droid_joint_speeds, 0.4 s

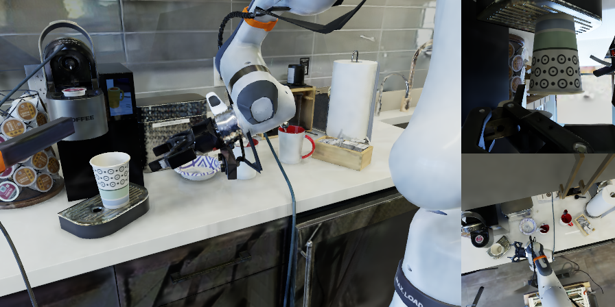R joints 8 8 10 -139 106 128 -147, 492 324 150, 25 89 -38, -96 27 0, 88. Camera -249 437 451, 86 -36 -36, -38 -92 0

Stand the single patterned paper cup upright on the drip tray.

[0.00, 0.00, 0.00, 0.00, 0.00, 0.00, 0.00, 0.00]
